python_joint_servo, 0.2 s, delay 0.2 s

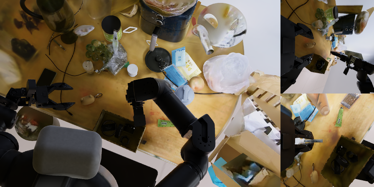R joints -69 -26 83 -85 52 -56 63, 429 -47 96, 16 8 -98, -48 88 -1, 14. L joints 32 28 18 -115 14 14 -61, 323 222 122, 46 -78 -42, -82 -55 13, 67. Camera 131 -184 1410, 24 9 -97, 37 -93 0
right.servo_j([-1.200, -0.462, 1.452, -1.490, 0.916, -0.970, 1.092])
right.gripper.move(0.014)
left.servo_j([0.553, 0.484, 0.310, -2.014, 0.251, 0.249, -1.058])
left.gripper.move(0.067)

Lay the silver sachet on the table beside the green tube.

right.servo_j([-1.005, -0.829, 1.353, -1.982, 0.747, -0.508, 1.391])
right.gripper.move(0.000)
left.servo_j([0.038, 0.640, -0.094, -1.963, 0.074, 0.587, -1.053])
left.gripper.move(0.074)
